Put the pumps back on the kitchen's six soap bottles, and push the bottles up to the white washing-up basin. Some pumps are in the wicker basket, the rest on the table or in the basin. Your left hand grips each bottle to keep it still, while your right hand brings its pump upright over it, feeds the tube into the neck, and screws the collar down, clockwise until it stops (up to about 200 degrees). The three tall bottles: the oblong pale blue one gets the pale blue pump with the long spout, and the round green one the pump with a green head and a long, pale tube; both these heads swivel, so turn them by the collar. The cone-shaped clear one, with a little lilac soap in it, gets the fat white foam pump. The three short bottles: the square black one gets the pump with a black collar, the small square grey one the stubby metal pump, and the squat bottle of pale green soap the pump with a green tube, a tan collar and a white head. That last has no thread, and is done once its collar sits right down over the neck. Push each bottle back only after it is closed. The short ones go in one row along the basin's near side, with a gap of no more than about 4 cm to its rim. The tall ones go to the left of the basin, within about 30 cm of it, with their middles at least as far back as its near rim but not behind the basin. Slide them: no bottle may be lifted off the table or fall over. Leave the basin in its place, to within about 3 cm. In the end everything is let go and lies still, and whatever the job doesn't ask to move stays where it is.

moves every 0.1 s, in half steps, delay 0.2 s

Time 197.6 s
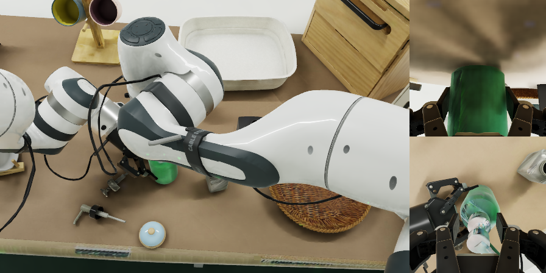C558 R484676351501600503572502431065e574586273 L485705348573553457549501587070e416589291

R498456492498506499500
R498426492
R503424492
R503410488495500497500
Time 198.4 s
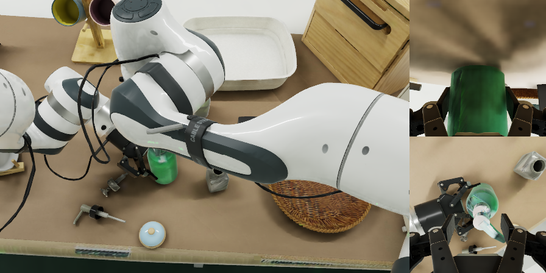C558 R483662352501600505570503429065e574586272 L485705348573553457549501587070e416589291

R494478472490460494500 L492500521501496498490
R492486471490454494500 L487500532
R489492472490450494500 L479500548501492498490
R487494473490448494500 L475500562501490498490
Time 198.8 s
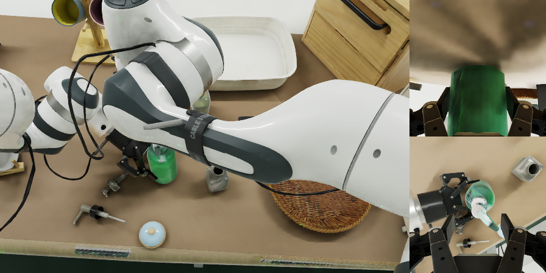C558 R482658349502600504580501441065e574585271 L484705349574553458549501587070e416589291

R486496474491448492493 L470504573499488497490
R486496477491448492493 L469506580498486499490
R488496478491448492494 L468506584497486498490
R488496481491446492500 L470506585497486498490
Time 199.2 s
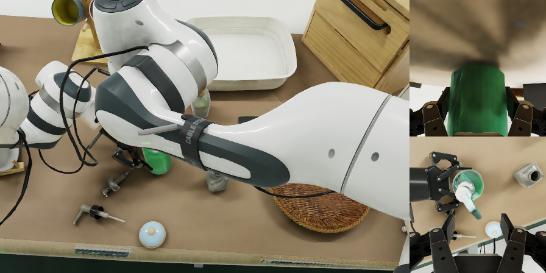C558 R480658346502600502592499462058e574586271 L480704358576554463544499590070e415590293

R488496481491446492500 L471506588495486497490
R488494481491446492500 L471506588495486497490
R490494482492448490500 L472506589495486497490
R490494482492448490500 L472506589495484497490
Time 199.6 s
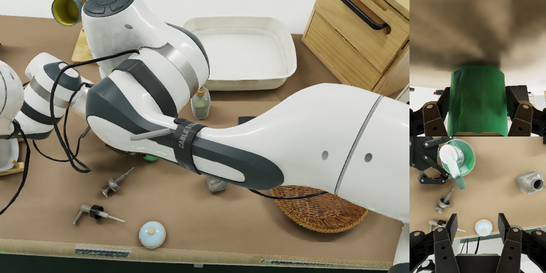C558 R478659343504600500599496487058e572586272 L474704368578554468538499592070e414592297

R490494482491448492500 L474506590495484497490
R487494483491446492500 L474506590495484497490
R489494484491446492500 L474504590495484497490
R489494484491446492500 L474504590496484495490
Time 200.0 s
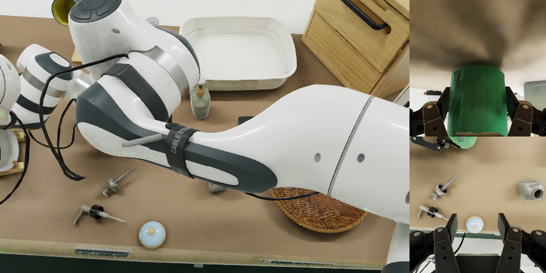C558 R476659340506600499599494512058e571587273 L468705379579555474532499595070e412595302

R490494482490448494500 L473506592496484495490
R490494482490448494500 L471506591496484495490
R492494483490448494500 L471506591496484495490
R491492485490446494500 L471506591496486495490
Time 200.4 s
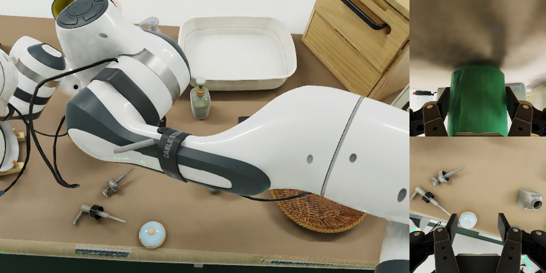C558 R474660337508600498593493537058e569588274 L463704390581555479525499597070e411598307

R491492485490446494500 L470506592496486495490
R491492485488446493500 L472508593498484496490
R491494485488448493500 L471508595498484496490
R491494485490450494500 L473508592496484495490
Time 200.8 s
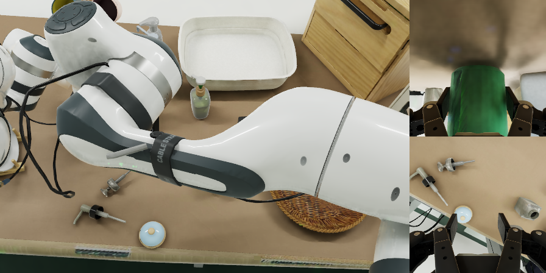C558 R472660334510599497580494559058e568589275 L458704401582555485519499598070e410602311

R494492491492462495500 L481508571496488495490
R495492492492466495500 L483508565496490495490
R497490493492468495500 L486508560496490495490
R497490493492470495500 L487508558498490496490
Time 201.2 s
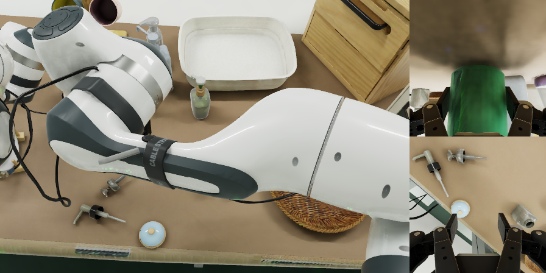C558 R470661332512599496566495575058e566590276 L454705411583555490513499599070e408606315

R499490494493474496500 L489506552498492496490
R497490493493474496500 L490508546498492496490
R499490494493474496500 L493508541496494495490
R499490494493476496500 L493508538496494495490
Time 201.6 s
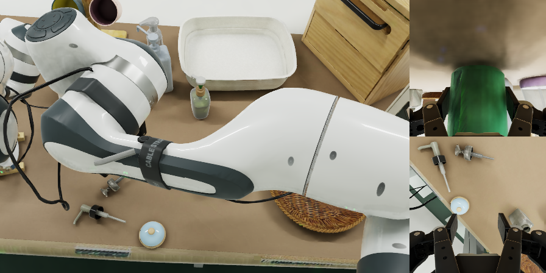C558 R469661330513599495556497583058e565591277 L451705416583555492510499600070e408609318

R499490494493476496500 L494508536496494495490
R499490497494480494500 L495508535498494496490
R499490494493474496500 L496506528498494496490
R497492493493470496500 L499506523498496496490
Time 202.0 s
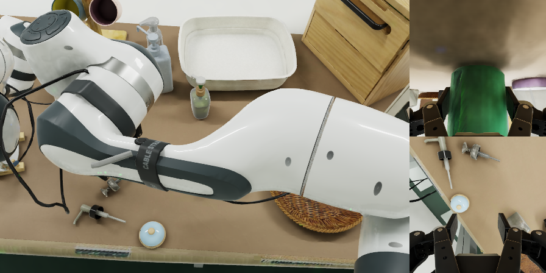C558 R468661329513599495547498588058e565592277 L450705419583555493508500600070e407610319

R499490494493476496500 L502506520498496496490
R503490499496484495500 L503506518498496496490
R503488502496492495500 L502506515498496496490
R505488503496494495500 L502506515498496496490
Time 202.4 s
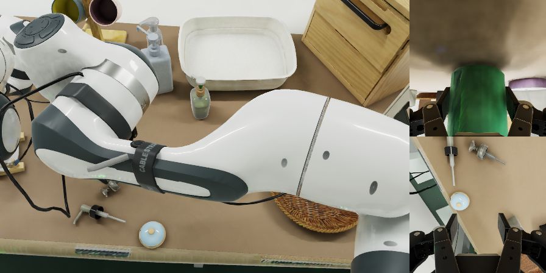C558 R467661328514599495538500593058e564592278 L450705420583555493508500600070e407611320

R505488503496496495500 L501508513498496496490
R505490503498496496500 L501506510
R502492504 L498504506
R501494503 L499502502
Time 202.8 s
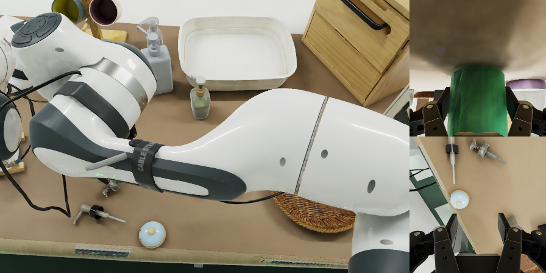C558 R468661328516599494536500593058e563593278 L450705422584553494506501600070e407612321

hold
hold
hold
hold
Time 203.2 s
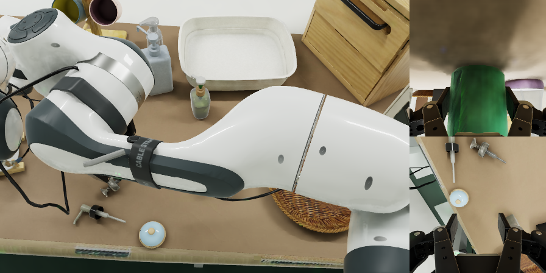C558 R467660328516598494535500594058e563594279 L450705422585553495506501600070e407613321

hold
hold
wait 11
L501504498500500500517
L501504498500500500517
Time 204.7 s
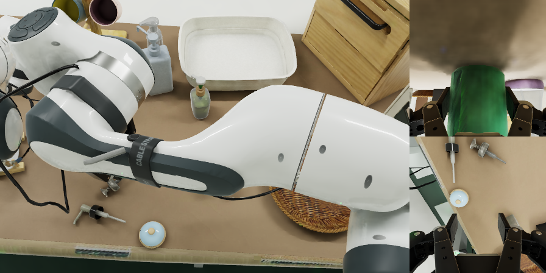C558 R467660328516598494535500594058e563594279 L450705422585553495506501600070e407613321

L501504498500500500517
L501502498500500500514
L499500502
L498498503
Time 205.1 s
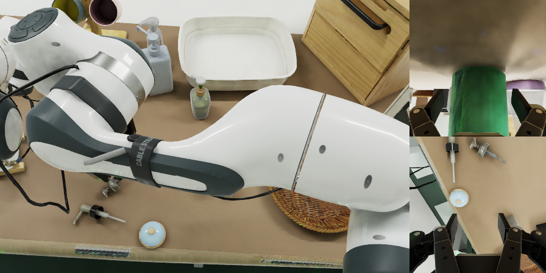C558 R468660328516598494535500594058e563594279 L450706421585553494506501600087e407613321

L498498503
hold
hold
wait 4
L486488503
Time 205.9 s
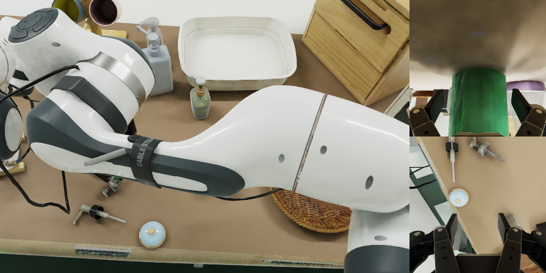C558 R468660328517598494535500594058e563594279 L450706422585553495506501600087e406613321

L475478503
L451460502
L433446501
L444454495
L448450474496506502500
L458446454495508504500
